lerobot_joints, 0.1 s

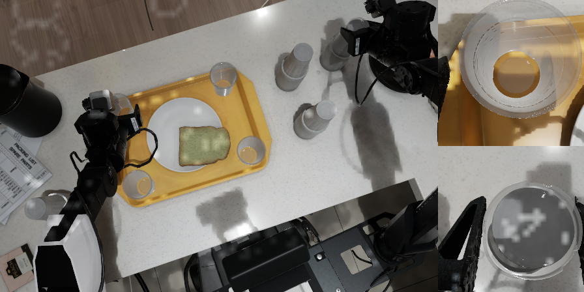R joints -15 95 -71 -2 9 -1, 476 -420 167, 75 -9 -66, -11 -99 1, 51. L joints -20 116 -87 -5 12 1, 539 168 94, 73 -15 -67, -21 -98 -1, 86. Camera 239 30 865, 16 -7 -99, -40 -92 0
{"right_j1.pos": -14.7, "right_j2.pos": 95.2, "right_j3.pos": -70.6, "right_j4.pos": -1.8, "right_j5.pos": 9.2, "right_j6.pos": -1.1, "right_grip.pos": 50, "left_j1.pos": -20.4, "left_j2.pos": 115.8, "left_j3.pos": -86.8, "left_j4.pos": -5.0, "left_j5.pos": 11.6, "left_j6.pos": 1.1, "left_grip.pos": 85}

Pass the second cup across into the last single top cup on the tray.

{"right_j1.pos": -15.6, "right_j2.pos": 93.1, "right_j3.pos": -79.7, "right_j4.pos": 8.5, "right_j5.pos": 10.1, "right_j6.pos": -1.6, "right_grip.pos": 49, "left_j1.pos": -21.1, "left_j2.pos": 113.3, "left_j3.pos": -90.5, "left_j4.pos": 0.0, "left_j5.pos": 10.8, "left_j6.pos": -3.0, "left_grip.pos": 86}
